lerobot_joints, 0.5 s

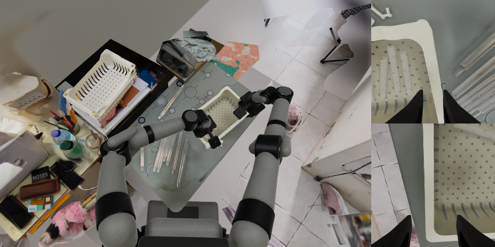R joints -63 14 -2 -11 -72 -64 -69, 532 -271 147, -6 17 -98, 75 66 7, 43. L joints -58 12 -72 -83 -28 5 -81, 432 -71 117, -4 4 -100, -53 85 5, 19. Camera 47 6 1154, 39 -1 -92, 2 -100 2
{"right_j1.pos": -63.2, "right_j2.pos": 13.9, "right_j3.pos": -2.0, "right_j4.pos": -10.8, "right_j5.pos": -72.4, "right_j6.pos": -63.8, "right_j7.pos": -68.6, "right_grip.pos": 48, "left_j1.pos": -58.4, "left_j2.pos": 11.9, "left_j3.pos": -71.6, "left_j4.pos": -83.5, "left_j5.pos": -28.2, "left_j6.pos": 5.1, "left_j7.pos": -80.7, "left_grip.pos": 22}

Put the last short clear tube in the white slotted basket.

{"right_j1.pos": -62.4, "right_j2.pos": 13.9, "right_j3.pos": -1.1, "right_j4.pos": -11.9, "right_j5.pos": -71.2, "right_j6.pos": -64.3, "right_j7.pos": -71.1, "right_grip.pos": 49, "left_j1.pos": -59.0, "left_j2.pos": 12.1, "left_j3.pos": -71.7, "left_j4.pos": -83.7, "left_j5.pos": -28.3, "left_j6.pos": 5.5, "left_j7.pos": -80.6, "left_grip.pos": 23}
